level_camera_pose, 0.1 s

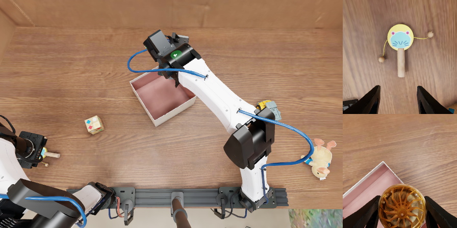R 31 626 384, 12 84 53, 98 -3 -18, 51. L -436 687 85, -16 99 2, 18 1 98, 42. Camera 791, 2 95 31, 100 -2 0
R508656346512584553598497482051 L391672271484599502518501598042

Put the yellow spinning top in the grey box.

R504659347514584553598497479034 L391672271485599502518501598042
